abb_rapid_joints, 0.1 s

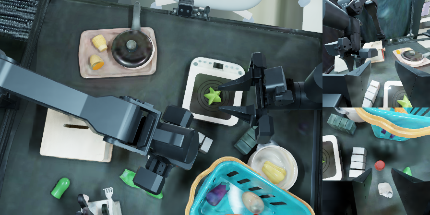R joints -14 116 94 -41 3 5, 104 22 105, 13 42 -90, 96 -29 0, 36. L joints -11 64 20 35 -19 8, -24 106 191, 11 -98 -17, -98 -7 -19, 45. Camera 147 -3 768, -23 -3 -97, -13 99 0
T_ROB_R: MoveAbsJ [-14.1,116.3,94.0,-41.5,2.7,5.1], vmax, fine, tool0;
T_ROB_R: g_MoveTo 36.3;
T_ROB_L: MoveAbsJ [-10.8,64.2,19.5,34.6,-18.9,7.9], vmax, fine, tool0;
T_ROB_L: g_MoveTo 44.6;

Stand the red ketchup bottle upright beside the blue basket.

T_ROB_R: MoveAbsJ [-14.1,115.5,96.0,-44.2,2.8,5.3], vmax, fine, tool0;
T_ROB_R: g_MoveTo 36.8;
T_ROB_L: g_MoveTo 44.4;
